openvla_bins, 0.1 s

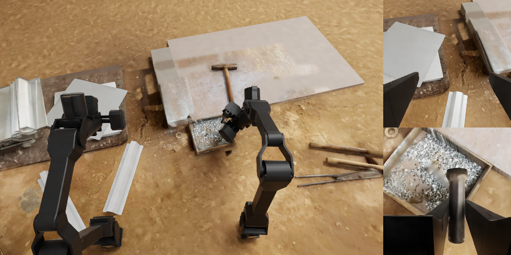R 166 -6 996, -33 21 92, 67 -63 39, 15. L -306 -40 793, -1 -30 96, 100 -5 0, 86. Camera 925, -1 -53 -85

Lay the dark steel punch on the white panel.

135 123 124 130 132 140 0 128 128 128 128 128 128 255
